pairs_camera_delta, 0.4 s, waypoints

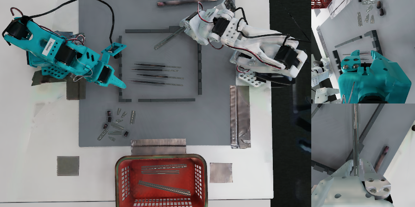R 67 -192 814, -38 -22 90, -51 -76 -40, 9. L -86 -46 807, 57 32 76, -71 -27 65, 22. Camera 865, -2 -1 -100

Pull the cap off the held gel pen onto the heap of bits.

R: position x=-27 y=+15 z=-8 rotation rx=+9.3 ry=-9.4 rz=-13.6 grip=-9 | L: position x=+0 y=+0 z=+0 rotation rx=-0.1 ry=+0.0 rz=+0.0 grip=+1
